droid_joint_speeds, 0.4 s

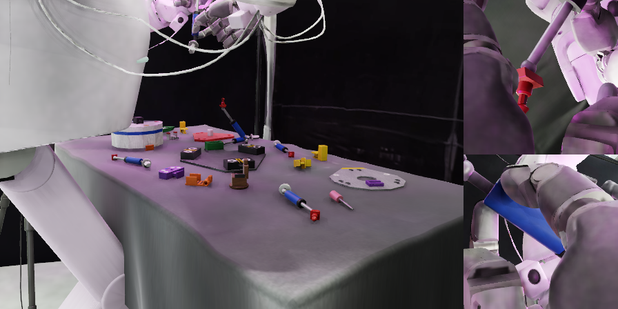R joints 82 -56 16 109 -32 39 -14, 319 -20 339, -71 58 -40, -71 -54 46, 12, tips -45 -87 191, -45 -108 193, -27 -78 95, -8 -80 90, 11 -87 79. L joints 68 -50 39 105 -59 39 7, 351 15 395, -58 -66 -48, 76 -64 -3, 95, tips -65 40 193, -69 156 194, -30 81 94, -8 84 90, 10 90 79. Camera -225 -891 267, 58 78 -22, 80 -60 0

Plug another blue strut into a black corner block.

[0.00, 0.00, 0.00, 0.00, 0.00, 0.00, 0.00, 1.00, 0.000, 0.000, 0.000, 0.000, 0.000, 0.000, 0.000, 0.000, 0.000, 0.000, 0.000, 0.000, 0.000, 0.000, 0.000, -0.04, 0.04, -0.02, 0.02, -0.08, -0.04, 0.08, 0.60, 0.028, 0.071, 0.005, 0.037, -0.076, 0.005, 0.000, 0.000, 0.000, 0.000, 0.000, 0.000, 0.000, 0.000, 0.000]
